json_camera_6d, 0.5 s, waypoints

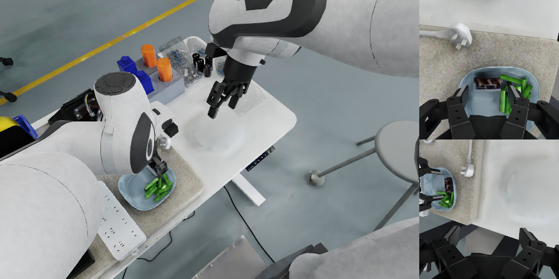R 34 -79 718, -29 73 62, 62 -35 70, 85. L -159 67 740, 0 51 86, 71 61 -36, 57. Camera 781, 1 -50 -86
{"right": {"position": [0.034, -0.079, 0.718], "rotation": [-0.728, -0.590, 0.348, 0.620, -0.352, 0.701], "gripper": 0.085}, "left": {"position": [-0.159, 0.067, 0.740], "rotation": [0.707, -0.612, 0.355, 0.708, 0.609, -0.359], "gripper": 0.057}}

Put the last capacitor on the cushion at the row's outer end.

{"right": {"position": [0.034, -0.078, 0.718], "rotation": [-0.728, -0.590, 0.348, 0.620, -0.353, 0.701], "gripper": 0.085}, "left": {"position": [-0.160, 0.077, 0.758], "rotation": [0.716, -0.600, 0.356, 0.698, 0.619, -0.360], "gripper": 0.057}}
